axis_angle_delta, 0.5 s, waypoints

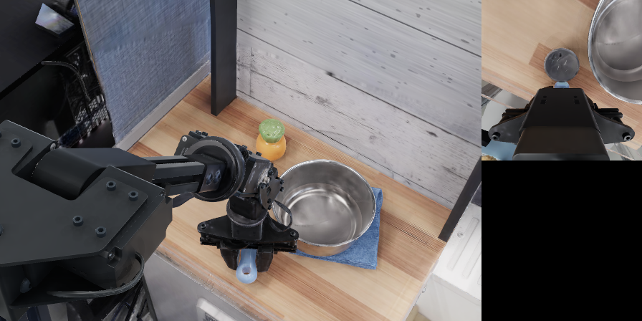R 261 27 31, 0 -1 -100, 50 -87 1, 21. Camera 2 -150 625, 48 35 -80, 59 -81 0

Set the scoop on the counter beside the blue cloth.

position: -0.1 0.1 -1.4; rotation: 0.11 0.23 -0.97 0.9; gripper: 3.5
